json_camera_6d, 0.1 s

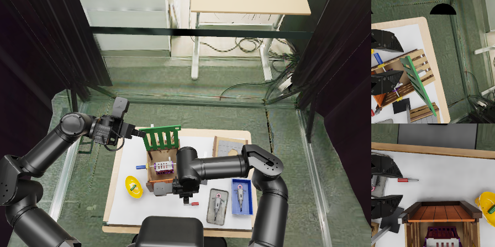R 1 327 1097, 1 46 89, -7 -89 46, 37. L -208 40 1024, 19 13 97, 94 26 -21, 39. Camera 1292, 0 -47 -88
{"right": {"position": [0.001, 0.327, 1.097], "rotation": [-0.997, 0.069, -0.024, -0.072, -0.887, 0.455], "gripper": 0.037}, "left": {"position": [-0.208, 0.040, 1.024], "rotation": [0.275, -0.959, 0.071, 0.943, 0.255, -0.212], "gripper": 0.039}}

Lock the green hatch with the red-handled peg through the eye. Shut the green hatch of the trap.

{"right": {"position": [0.013, 0.350, 1.121], "rotation": [-0.993, 0.106, 0.048, -0.072, -0.884, 0.462], "gripper": 0.036}, "left": {"position": [-0.195, 0.018, 1.027], "rotation": [0.148, -0.981, 0.124, 0.984, 0.133, -0.121], "gripper": 0.040}}
